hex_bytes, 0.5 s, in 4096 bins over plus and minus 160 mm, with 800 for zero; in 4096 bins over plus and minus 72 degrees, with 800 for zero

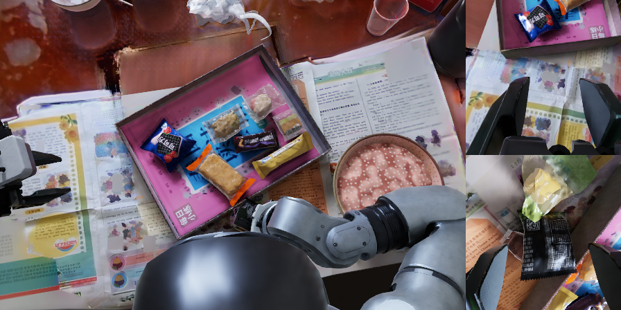R 35 646 23, -22 97 -1, -87 -19 46, 63. L -246 559 92, 63 74 22, 34 -2 -94, 41. Camera 713, 0 98 21, 100 0 0

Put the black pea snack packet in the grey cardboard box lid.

7CF8069CD80D80780E36A800800800800800800803
